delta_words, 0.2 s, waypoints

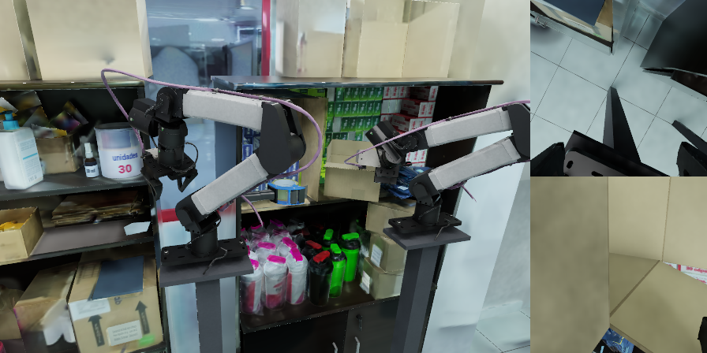R 402 322 1060, 17 45 88, 12 -89 43, 86. L -235 302 758, -20 94 28, 73 -5 68, 61. Camera 460, 0 33 95, 100 -1 0

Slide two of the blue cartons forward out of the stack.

R right 3 down 4 near 5 tipnear 1 ccw 2 tipleft 2 open 1 L left 5 up 2 away 3 cw 4 tipleft 3 close 1
